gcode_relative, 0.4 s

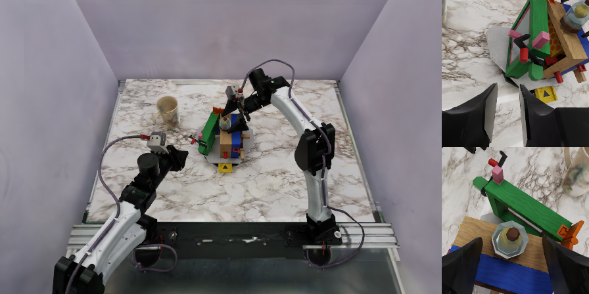R 381 16 192, -25 89 -39, 96 28 4, 76. L 266 182 162, 89 -38 -25, -25 -87 42, 27. Camera -162 46 951, 50 -1 -87, -1 -100 1

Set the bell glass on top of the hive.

T1 G91 G1 X1.1 Y0.1 Z0.3 A0.1 B-0.1 C0.2 S76.1
T2 G91 G1 X0.0 Y0.0 Z0.0 A0.0 B0.0 C0.0 S27.4
